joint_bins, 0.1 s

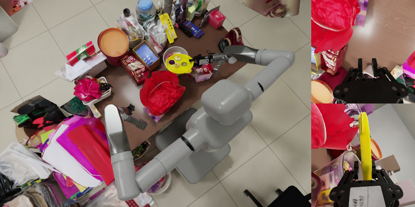R joints 23 84 -63 -100 -19 -48 -31, 369 -203 221, 47 88 1, 37 -21 90, 24. L joints 7 108 -11 -112 -14 -49 -66, 329 289 289, 10 -32 -94, -28 90 -34, 19. Camera 8 364 1467, 22 -17 -96, -62 -78 0

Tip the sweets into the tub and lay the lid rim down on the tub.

130 127 127 130 147 121 144 46 127 129 129 128 128 128 129 68
